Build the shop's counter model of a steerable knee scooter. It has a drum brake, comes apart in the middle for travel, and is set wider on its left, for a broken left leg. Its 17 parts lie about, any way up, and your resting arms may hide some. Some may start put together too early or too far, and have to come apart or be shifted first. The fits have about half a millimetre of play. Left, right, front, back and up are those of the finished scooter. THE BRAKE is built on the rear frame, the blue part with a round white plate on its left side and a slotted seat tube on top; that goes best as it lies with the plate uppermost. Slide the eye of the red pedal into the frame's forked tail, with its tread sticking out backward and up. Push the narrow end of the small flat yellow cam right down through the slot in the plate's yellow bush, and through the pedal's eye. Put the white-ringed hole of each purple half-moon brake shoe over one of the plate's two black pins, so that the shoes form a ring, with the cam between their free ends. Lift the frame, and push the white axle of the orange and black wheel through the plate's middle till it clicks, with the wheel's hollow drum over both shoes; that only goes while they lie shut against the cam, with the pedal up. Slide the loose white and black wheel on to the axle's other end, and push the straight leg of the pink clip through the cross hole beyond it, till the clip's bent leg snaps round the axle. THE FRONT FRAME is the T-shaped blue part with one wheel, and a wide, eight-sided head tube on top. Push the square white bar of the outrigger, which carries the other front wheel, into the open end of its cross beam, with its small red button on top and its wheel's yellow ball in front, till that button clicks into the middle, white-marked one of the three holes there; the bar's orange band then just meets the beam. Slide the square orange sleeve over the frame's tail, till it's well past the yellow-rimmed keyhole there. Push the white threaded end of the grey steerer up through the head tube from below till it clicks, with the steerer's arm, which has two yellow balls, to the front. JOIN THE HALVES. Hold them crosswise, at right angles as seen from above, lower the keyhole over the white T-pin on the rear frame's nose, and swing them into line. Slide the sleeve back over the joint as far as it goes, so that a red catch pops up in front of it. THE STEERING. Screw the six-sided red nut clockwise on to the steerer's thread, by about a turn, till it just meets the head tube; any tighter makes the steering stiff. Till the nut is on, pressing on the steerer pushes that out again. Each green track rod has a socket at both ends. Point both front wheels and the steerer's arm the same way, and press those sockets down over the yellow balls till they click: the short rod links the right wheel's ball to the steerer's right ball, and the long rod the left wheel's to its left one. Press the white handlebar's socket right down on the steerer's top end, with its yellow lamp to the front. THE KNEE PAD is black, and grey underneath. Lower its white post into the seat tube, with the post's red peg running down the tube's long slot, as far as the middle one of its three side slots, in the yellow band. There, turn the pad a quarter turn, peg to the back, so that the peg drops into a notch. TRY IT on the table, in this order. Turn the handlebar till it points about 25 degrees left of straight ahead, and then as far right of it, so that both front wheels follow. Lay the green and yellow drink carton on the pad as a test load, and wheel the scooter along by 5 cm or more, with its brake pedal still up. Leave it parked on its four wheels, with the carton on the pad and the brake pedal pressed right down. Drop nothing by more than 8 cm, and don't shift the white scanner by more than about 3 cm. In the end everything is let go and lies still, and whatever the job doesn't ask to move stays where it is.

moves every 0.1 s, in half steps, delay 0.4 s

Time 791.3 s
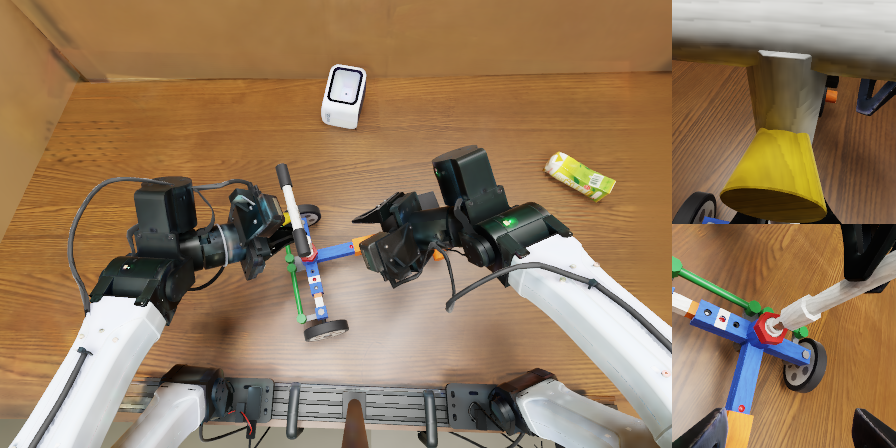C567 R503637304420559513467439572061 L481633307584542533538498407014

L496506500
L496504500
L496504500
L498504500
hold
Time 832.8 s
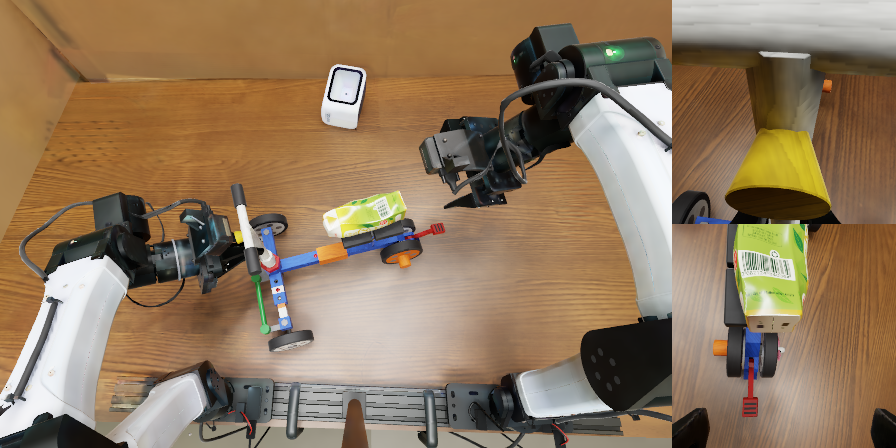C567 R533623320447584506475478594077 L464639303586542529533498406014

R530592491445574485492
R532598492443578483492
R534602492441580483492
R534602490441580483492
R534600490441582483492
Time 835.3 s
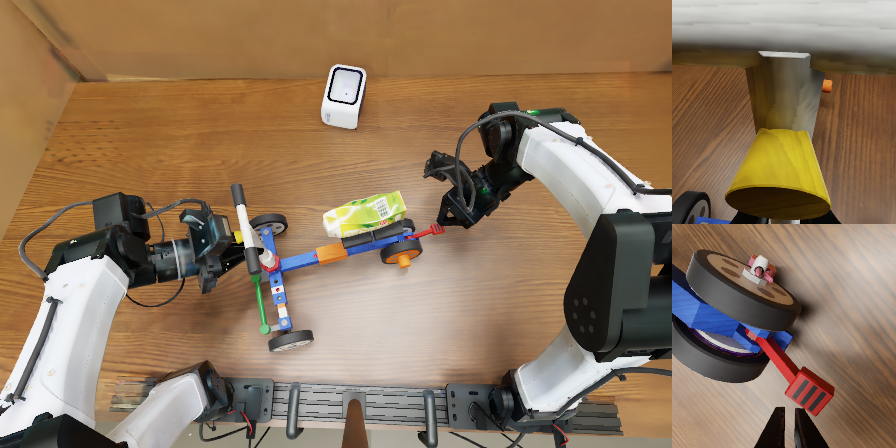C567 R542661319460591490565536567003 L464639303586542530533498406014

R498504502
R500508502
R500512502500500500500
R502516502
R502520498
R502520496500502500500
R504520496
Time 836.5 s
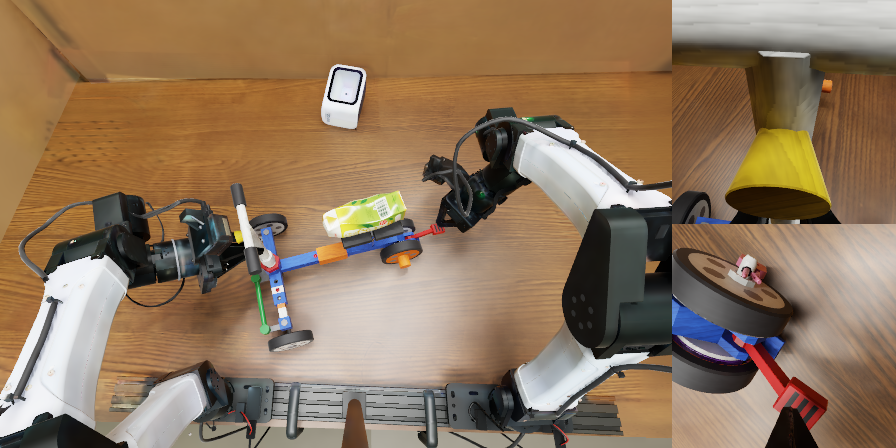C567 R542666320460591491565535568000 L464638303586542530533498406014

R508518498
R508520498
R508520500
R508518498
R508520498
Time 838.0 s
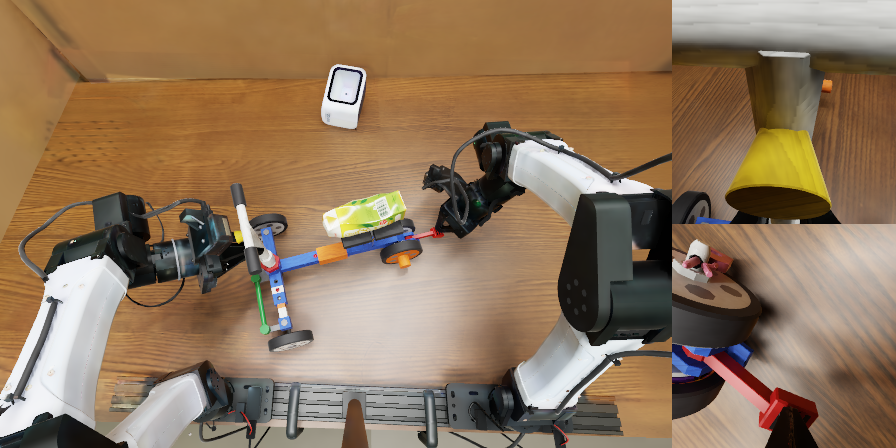C567 R544674321460591492566535567000 L464638303586542530533498406014

R498522492
R498520492
R498518490
R498518490
R497516488
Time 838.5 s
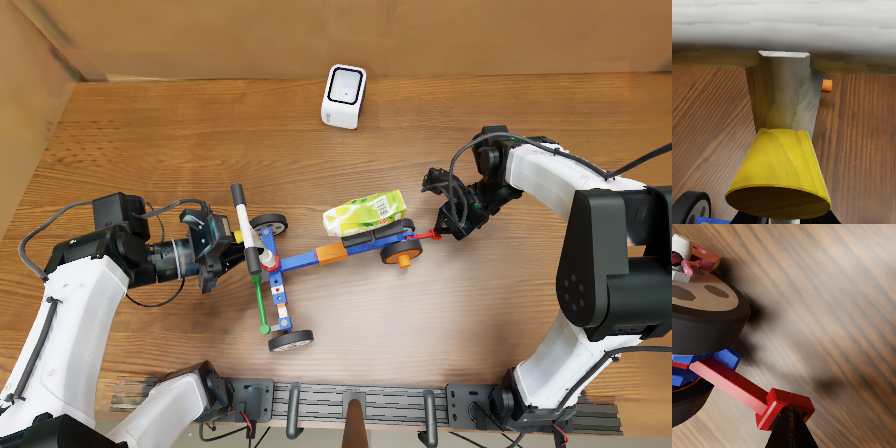C567 R544677321460591493566534567000 L464638303586542530533498406014

R497514488
R497514488
R497514488
R499512488
R499510488
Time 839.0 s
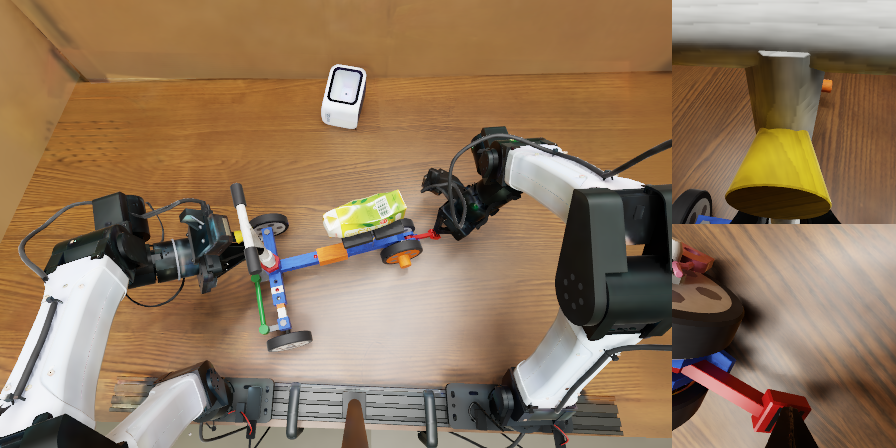C567 R544678321460592493566534567000 L464638303586542530533498406014

R500508490
R498506492
R498506492
R502500492
R504492494
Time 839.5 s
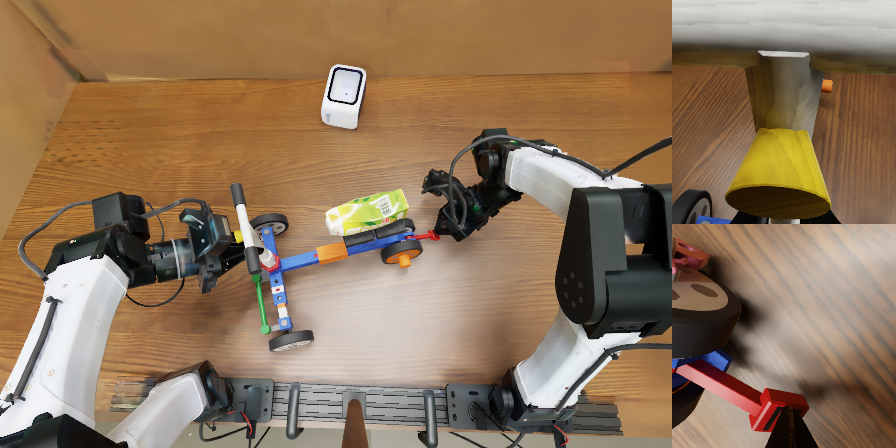C567 R544679321460591493566534567000 L464638303586541530533498406014

R510474500
R516458503
R519442515506498502500
R520432531514498501500
R518432539518498501500
R516434541520498501500
R510442538520498499500
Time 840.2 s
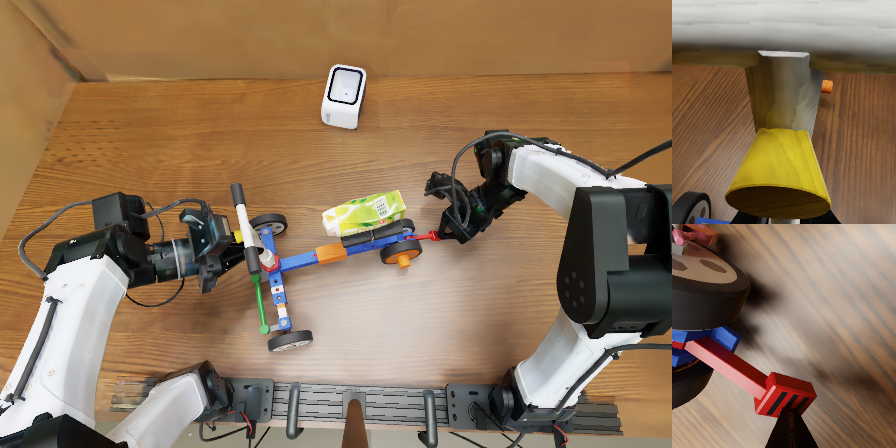C567 R546677317461591486567539564000 L463638303586541530533498406014

R508450534520498499500
R506452532518498499500
R505454530518498499500
R506454532518498499500
R506456532518498499500
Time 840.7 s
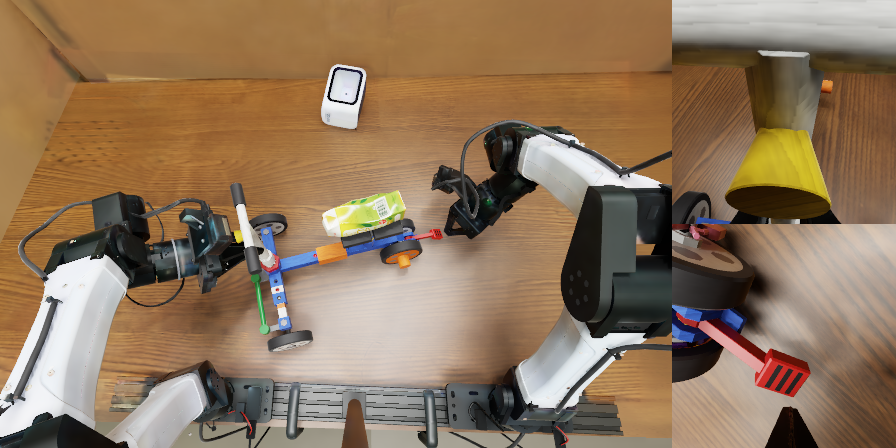C567 R548673319460591486566539564000 L463638303586541530533498406014

R505462526516500499500
R503476514510500500500
R502492504
hold
hold
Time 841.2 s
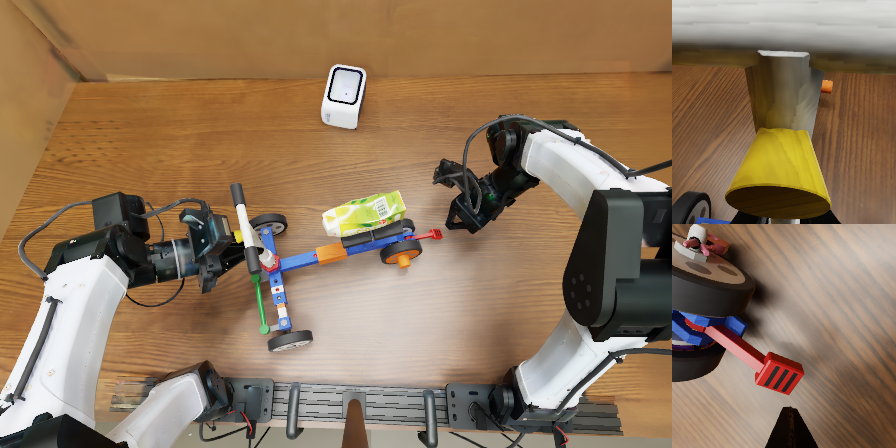C567 R548668322461591491566535567000 L463638303586541530533498406014

hold
L502502500
L502504500
L502506500
L502508500
L502508498
L502508496
L502508496
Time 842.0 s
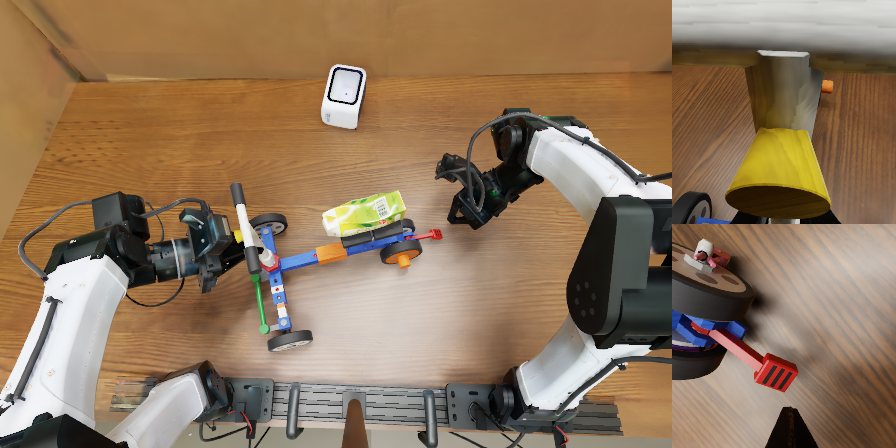C567 R548667322461592493566533567000 L463638303586541530534498406014

L502508496
L502508496
L502508496
L502508496
L502508496
L502508496
L500506498
L500506498
L498506498
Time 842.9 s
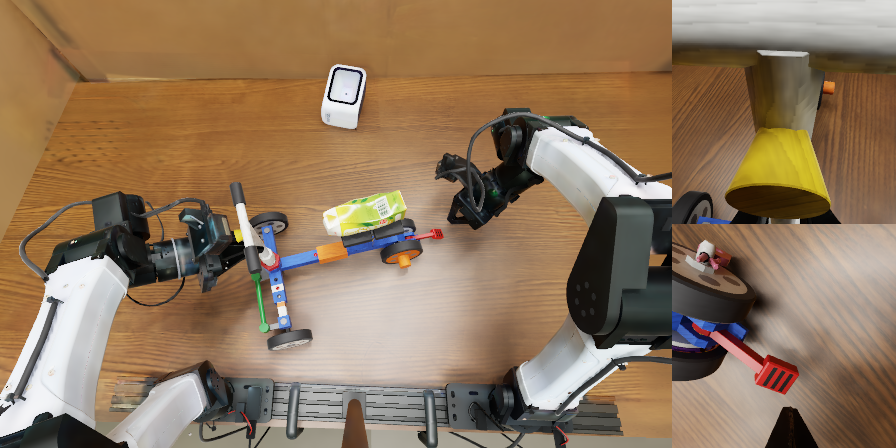C567 R548667322461592493566533567000 L464638303586540530534499406014

L498506498
L500506498
L500506498
L498504498
L498504498
L500504500
L500504500
L498504498
L498504500
L498504500
hold
L498504500
hold
L498504500498498502529
L500504500498498502529
L500500500498500500520
L502486504
L504482506506500494500
L504480506508500496500
R502494500 L502472508508500496500
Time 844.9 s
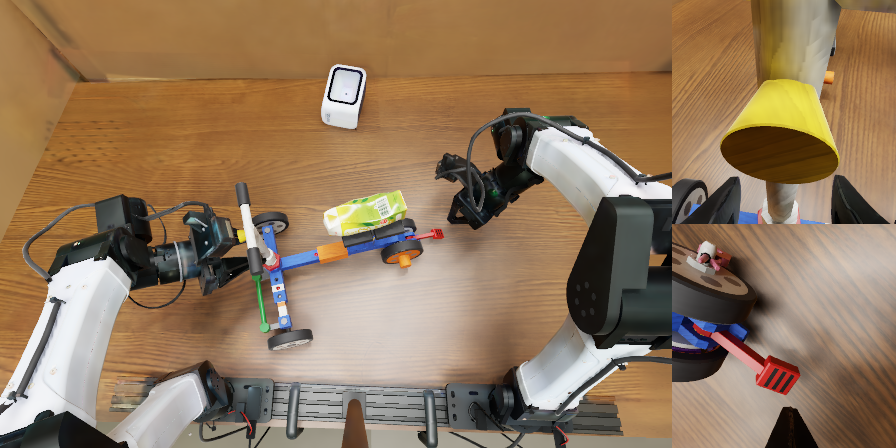C567 R548667322461592493566533567000 L463641302585544529534497406042

R506488502 L500464510510500498500
R514474503 L490464508510500498500
R522464505 L482466501508500498500
R526456507 L464472498510500500500
R528452507506496502500 L448478501512500503500
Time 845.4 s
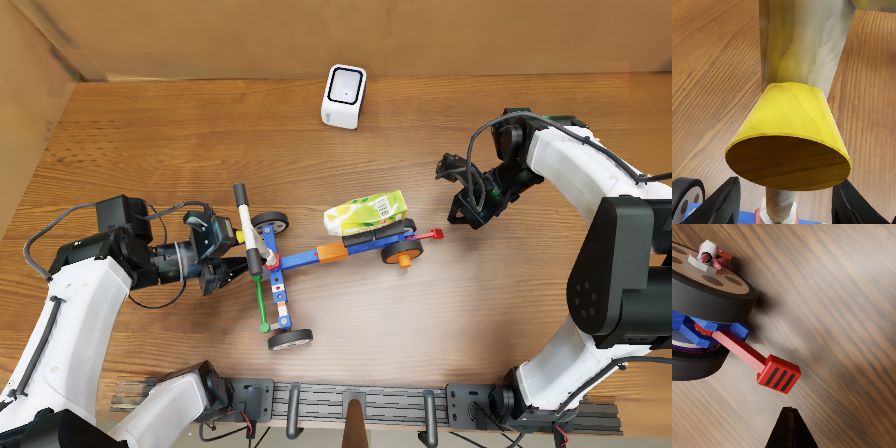C567 R549667322461592492566534567000 L463640303585544529535496406042

R526450507506496500500 L441502515516498509500
R524450507508496500500 L441522527519496515500
R516462507508494500500 L459526520513496513500
R514468505508494500500 L467528518507496514500
R512472503506494500500 L471530515503494512500
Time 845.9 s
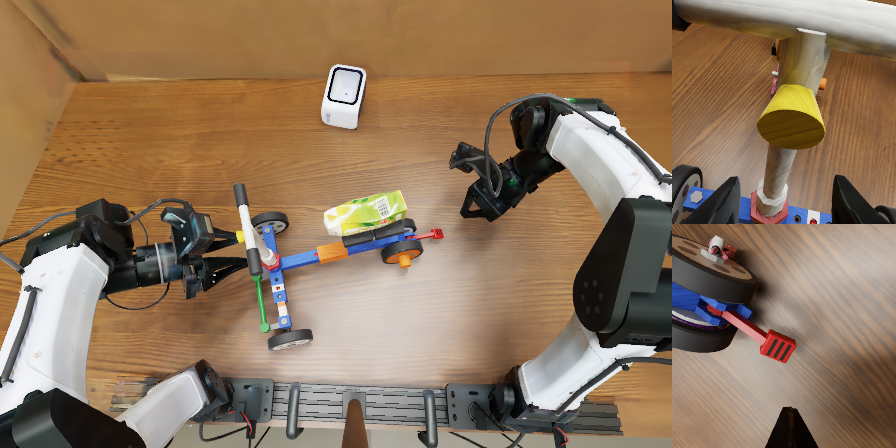C567 R554659322460591491568536564000 L456636301585542531538491408042

R512474503506496500500 L473534513498494510500
R510478504506496500500 L476534509494494506500
R508482502 L482532505492494504500
R506484500 L486528501492494502500
R506484500 L488526499492494502500
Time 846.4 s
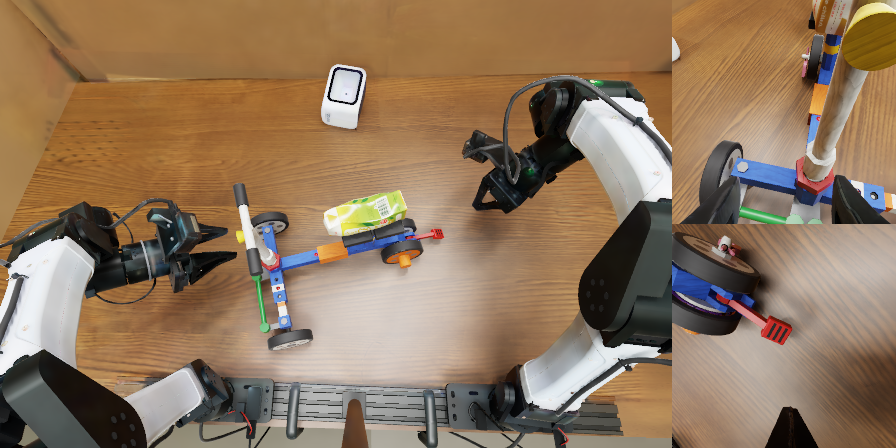C567 R557653323460591492567535565000 L449641306581546537542500409042

R506484500 L488526501492494500500
R506484502 L488528501492494500500
R506486502 L488528501492494500500
R504490500 L492522496492496500500
R502492500 L496516494492496500500
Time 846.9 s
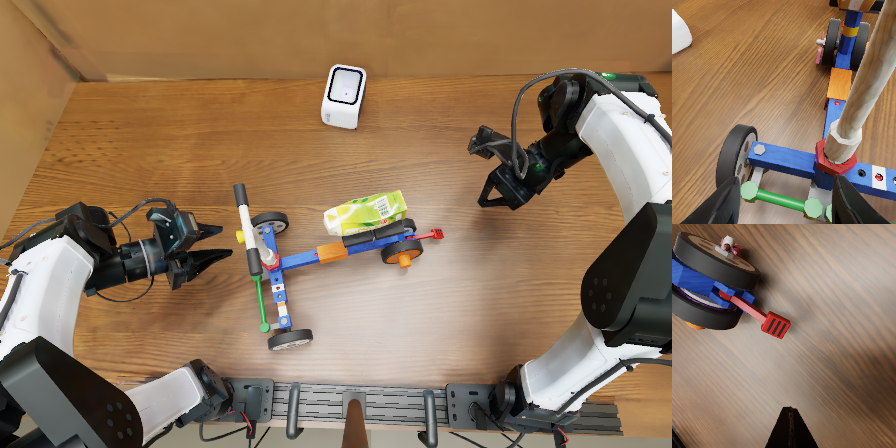C567 R558650323460591492567535566000 L447644308579548539544501410042

R502494500 L498514494494498500500
R502494500 L498512494494498500500
R502496500 L498512496
R502496500 L498512496
R500496500 L498510496
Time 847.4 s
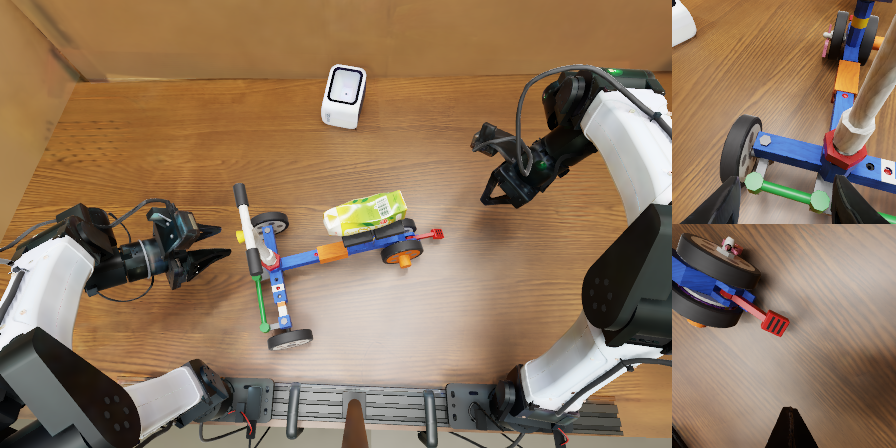C567 R559649324460591493567535566000 L446646308578549540546499411042

R500496500 L498508498
R500496500 L498504498
R500496500
R500496500
R500496500
